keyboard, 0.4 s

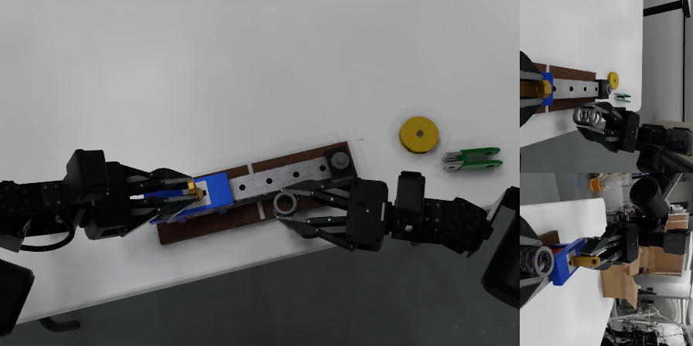R 41 740 167, -97 18 15, 15 -1 99, 29. L -101 722 182, 88 43 22, 24 0 -97, 18. Camera 825, 0 96 28, 100 0 0

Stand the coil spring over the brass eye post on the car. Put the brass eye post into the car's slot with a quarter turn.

R> x29 L> z13
